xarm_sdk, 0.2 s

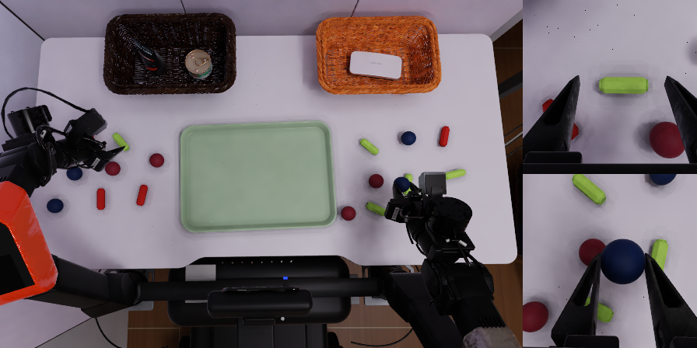R 229 -324 93, 75 1 -67, -1 -100 -3, 34. L 361 344 64, 46 -41 -78, -77 -63 -12, 68. Camera 145 -2 874, 15 -1 -99, -2 -100 0
right.set_servo_cartesian([229.3, -324.0, 93.4, -177.4, -48.2, -2.4])
right.set_gripper_position(312)
left.set_servo_cartesian([361.0, 344.3, 64.3, -171.1, -37.6, -56.2])
left.set_gripper_position(619)

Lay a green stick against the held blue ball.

right.set_servo_cartesian([248.1, -279.3, 94.5, -179.9, -46.3, 22.9])
right.set_gripper_position(0)
left.set_servo_cartesian([361.0, 347.0, 56.6, -172.8, -37.2, -55.1])
left.set_gripper_position(617)
